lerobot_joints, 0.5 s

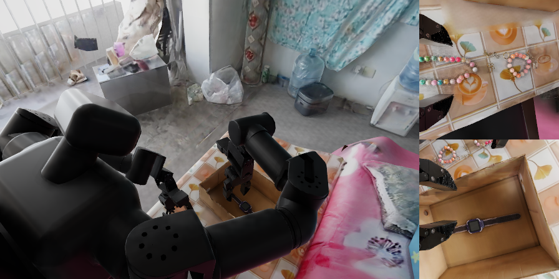R joints -84 -31 87 -94 -88 87 -9, 415 -132 156, 2 0 -100, 89 -46 1, 25. L joints -38 40 -80 -119 0 53 -45, 256 11 17, -9 -40 -91, -98 21 0, 47. Camera -53 -360 963, 57 43 -70, 60 -80 0
{"right_j1.pos": -84.1, "right_j2.pos": -31.4, "right_j3.pos": 86.6, "right_j4.pos": -94.4, "right_j5.pos": -88.5, "right_j6.pos": 87.0, "right_j7.pos": -8.6, "right_grip.pos": 31, "left_j1.pos": -38.1, "left_j2.pos": 40.0, "left_j3.pos": -79.9, "left_j4.pos": -119.1, "left_j5.pos": -0.5, "left_j6.pos": 52.8, "left_j7.pos": -45.1, "left_grip.pos": 57}

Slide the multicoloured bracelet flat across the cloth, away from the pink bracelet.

{"right_j1.pos": -77.7, "right_j2.pos": -40.1, "right_j3.pos": 99.7, "right_j4.pos": -112.0, "right_j5.pos": -147.0, "right_j6.pos": 41.4, "right_j7.pos": -71.6, "right_grip.pos": 26, "left_j1.pos": -44.0, "left_j2.pos": 48.8, "left_j3.pos": -83.6, "left_j4.pos": -113.5, "left_j5.pos": -3.3, "left_j6.pos": 31.5, "left_j7.pos": -53.2, "left_grip.pos": 1}
